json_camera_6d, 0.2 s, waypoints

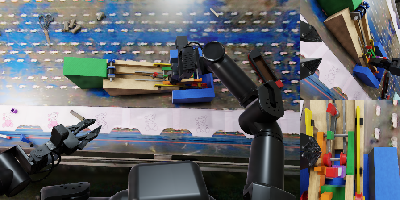R 112 -90 1059, -12 25 96, 99 -1 12, 0. L -223 104 919, 59 -37 71, 69 69 -22, 32. Camera 1102, -7 -24 -97
{"right": {"position": [0.112, -0.090, 1.059], "rotation": [-0.045, -0.967, 0.249, 0.992, -0.014, 0.124], "gripper": 0.000}, "left": {"position": [-0.223, 0.104, 0.919], "rotation": [0.415, -0.620, -0.666, 0.688, 0.692, -0.215], "gripper": 0.032}}

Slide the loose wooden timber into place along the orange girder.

{"right": {"position": [0.123, -0.085, 1.058], "rotation": [-0.045, -0.967, 0.252, 0.993, -0.015, 0.120], "gripper": 0.000}, "left": {"position": [-0.224, 0.104, 0.919], "rotation": [0.410, -0.625, -0.664, 0.692, 0.688, -0.220], "gripper": 0.033}}
